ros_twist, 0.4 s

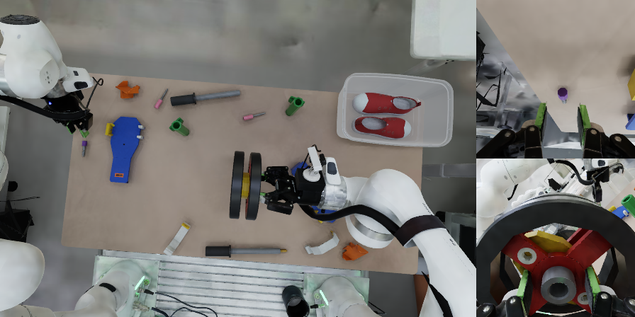R 412 -28 210, 1 100 0, 71 0 -70, 58. L 533 534 52, -58 9 -81, -15 -99 0, 34. Camera 448 11 819, 5 0 -100, 8 -100 0

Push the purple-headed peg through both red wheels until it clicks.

right_twist: {linear: {x: 0.000, y: 0.000, z: 0.000}, angular: {x: 0.00, y: 0.00, z: 0.00}}
right_gripper: {position: 0.018}
left_twist: {linear: {x: -0.040, y: 0.012, z: -0.050}, angular: {x: -0.01, y: -0.02, z: 0.21}}
left_gripper: {position: 0.034}
